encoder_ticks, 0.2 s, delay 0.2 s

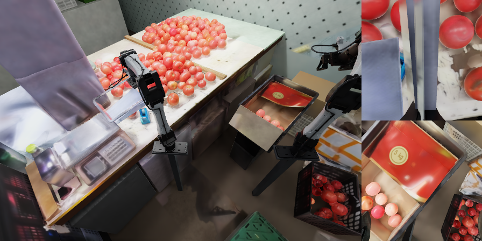R joints -28 93 115 -88 -13 -23, 314 -469 317, 47 0 -88, -3 -100 -1, 98. L joints 36 99 100 -80 4 -11, 293 544 209, 21 6 -98, 72 -69 11, 3. Camera -468 177 855, 62 11 -78, 9 -99 -8
1729,3104,3361,1050,1903,1785,98,2462,3174,3189,1143,2097,1925,3

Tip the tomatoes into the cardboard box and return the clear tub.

1729,3104,3361,1050,1903,1785,98,2784,3264,3254,1050,2053,2256,0
